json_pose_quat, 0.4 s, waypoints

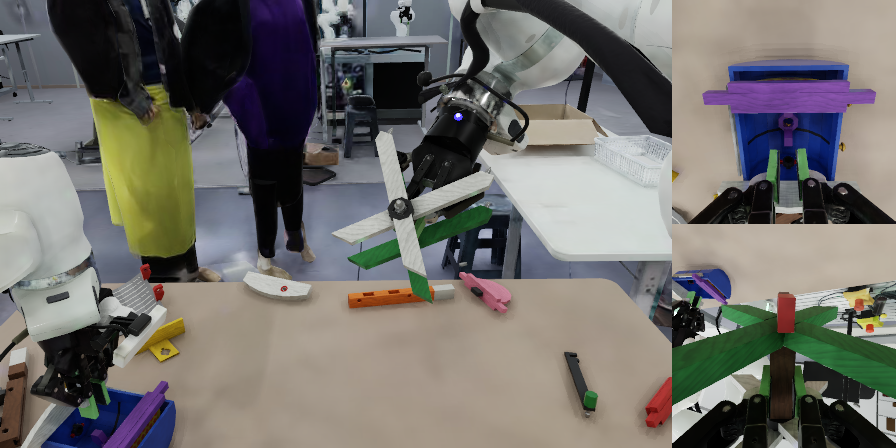R 483 -99 288, -57 49 -66, -51 -84 -19, 21. L 381 307 85, 1 -1 -100, -98 18 -1, 17. Camera -90 -28 567, 90 3 -44, 3 -100 -2
{"right": {"position": [0.483, -0.099, 0.288], "rotation": [0.190, -0.887, 0.208, 0.366], "gripper": 0.021}, "left": {"position": [0.381, 0.307, 0.085], "rotation": [0.001, 0.638, -0.770, 0.006], "gripper": 0.017}}

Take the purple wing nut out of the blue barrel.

{"right": {"position": [0.483, -0.098, 0.288], "gripper": 0.000}, "left": {"position": [0.381, 0.314, 0.027], "rotation": [-0.007, 0.621, -0.783, -0.007]}}
